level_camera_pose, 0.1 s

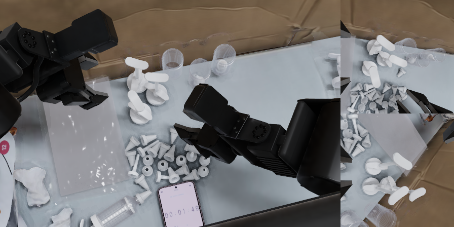R 32 805 172, -58 74 35, 51 -1 86, 25. L -127 728 226, 40 91 13, 31 0 -95, 54. Camera 921, 0 97 23, 100 0 0
R508701293442574535551499586025 L468682306540591513531500405054

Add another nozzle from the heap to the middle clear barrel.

R507705286442574532549501587026
